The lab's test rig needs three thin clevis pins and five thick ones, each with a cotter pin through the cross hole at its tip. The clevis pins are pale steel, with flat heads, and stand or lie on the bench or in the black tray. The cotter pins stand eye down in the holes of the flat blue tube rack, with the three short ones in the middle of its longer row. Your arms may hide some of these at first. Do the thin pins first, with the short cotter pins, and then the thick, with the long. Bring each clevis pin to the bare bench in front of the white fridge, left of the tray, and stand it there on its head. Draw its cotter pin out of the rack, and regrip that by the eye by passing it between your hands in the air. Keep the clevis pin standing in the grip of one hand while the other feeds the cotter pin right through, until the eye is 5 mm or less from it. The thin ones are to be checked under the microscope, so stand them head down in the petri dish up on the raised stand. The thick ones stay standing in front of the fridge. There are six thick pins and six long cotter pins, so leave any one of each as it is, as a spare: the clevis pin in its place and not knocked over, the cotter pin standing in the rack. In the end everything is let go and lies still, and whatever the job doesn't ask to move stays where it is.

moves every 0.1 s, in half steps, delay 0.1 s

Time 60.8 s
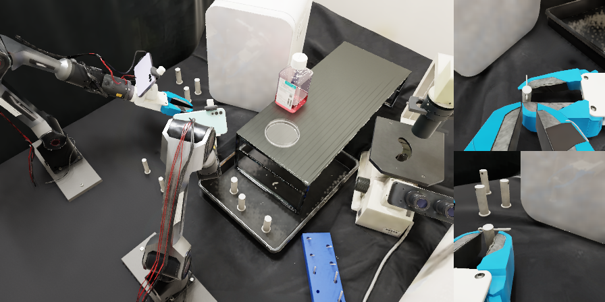C552 R481718457493530595600501507019 L474706453582555517523497403013

hold
hold
hold
R500500500500500500480 L492500489500498502520
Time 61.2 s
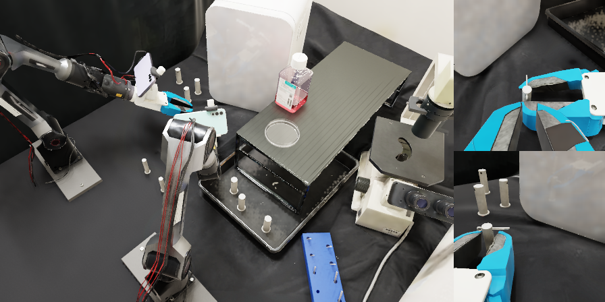C552 R481719457493530595600501507019 L474706453582555517523497403013

R500500500500500500480 L485498478499496504520
R500500500500500500489 L472498462497492505509
R500500500500500500489 L464496449493490505500
R500488500500502500489 L457496438493490507500
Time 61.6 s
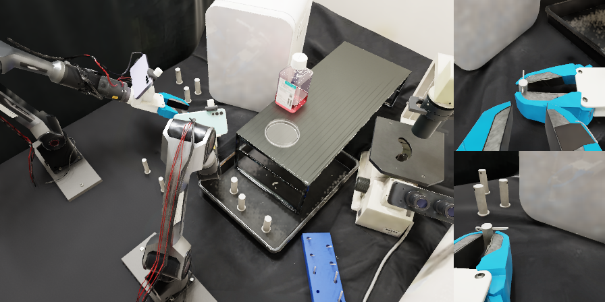C552 R481719457493530595600501507011 L470705448580557520526497403032

R502478498 L452496432491490505500
R502474498500504500490 L457498444491492505500
R502458498500506500490 L455500444489492506500
R505442495502508502490 L453500438484494504500
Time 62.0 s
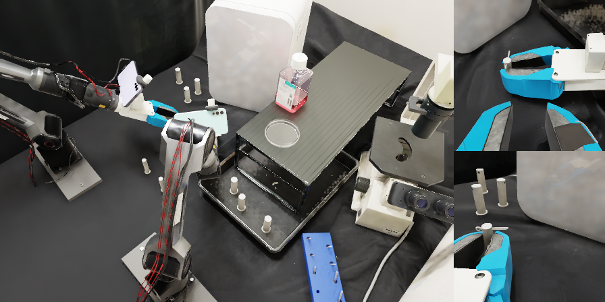C552 R483717456496531595600501504011 L462703438578559521530495405032

R505436495502508502490 L450498436484494504500
R513428490502512502490 L448502435481496507500
R520422485502514502490 L446502433479496509500
R522424483502514502490 L450502436479498511500
